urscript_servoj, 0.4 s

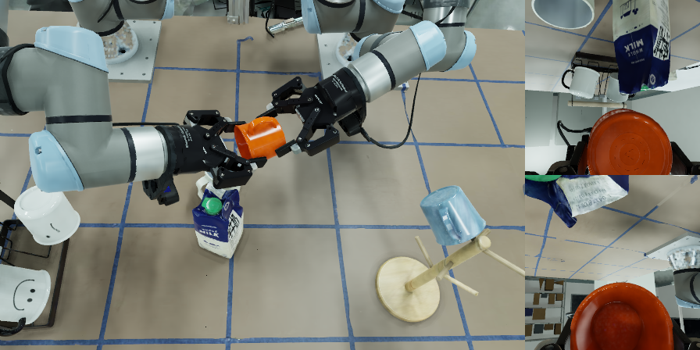R joints 95 -66 83 -71 -32 48, 510 32 268, -40 82 -42, -90 -43 1, 77. L joints -83 -97 -133 1 27 226, 497 61 274, 40 -85 -34, 91 43 0, 71. Camera 873 13 791, -50 6 -86, 2 100 6
servoj([1.6573, -1.1544, 1.4554, -1.2327, -0.5586, 0.8425]) # right
rq_move(30) # right
servoj([-1.4487, -1.6917, -2.3265, 0.0258, 0.4629, 3.9419]) # left
rq_move(49) # left

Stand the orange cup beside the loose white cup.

servoj([1.6582, -1.1544, 1.4554, -1.2328, -0.5582, 0.8426]) # right
rq_move(146) # right
servoj([-1.3611, -1.5701, -2.3747, -0.1794, 0.4124, 4.0953]) # left
rq_move(0) # left
